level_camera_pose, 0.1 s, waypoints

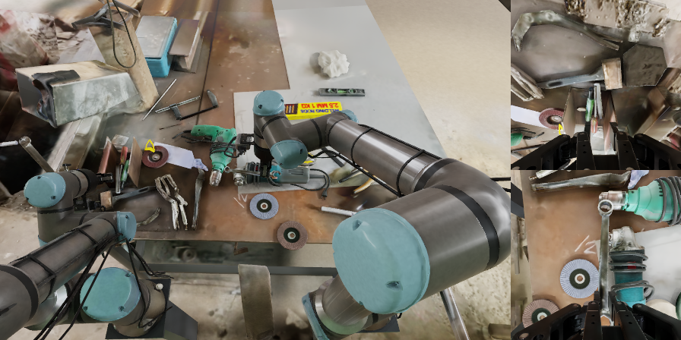R 24 829 539, 0 100 0, 12 0 99, 15. L -513 833 525, -9 79 61, -99 0 -14, 30. Camera 969, -1 83 55, 100 1 0
R506707385500600500512500599015 L372708381491579561401500486030

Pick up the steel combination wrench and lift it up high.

R502707384500600500501500600000
